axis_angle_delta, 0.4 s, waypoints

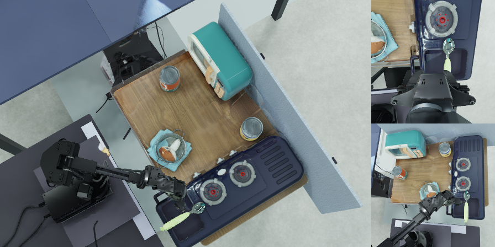R 203 -170 143, 1 -13 -99, 3 -99 13, 36. Camera 174 -282 1475, 12 21 -97, 88 -48 0

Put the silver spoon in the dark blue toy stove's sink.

done
